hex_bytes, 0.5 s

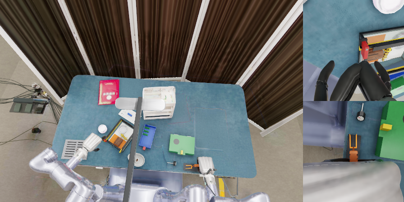R 297 1209 169, -33 94 3, -2 -4 100, 14, tips -11 99 107, -31 109 139, -31 74 86, -43 74 67, -58 71 57. L -315 1232 309, 48 88 -4, 54 -25 80, 75, tips 26 82 133, 44 142 146, 34 77 77, 47 83 63, 62 81 51. Camera 1320, 1 89 45, 100 -1 0

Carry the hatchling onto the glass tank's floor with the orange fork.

7B07FE8A2833784939FFF800800800800800800800800800800800800800800800800800800800800800278800800800800800800800800800800800800800800800
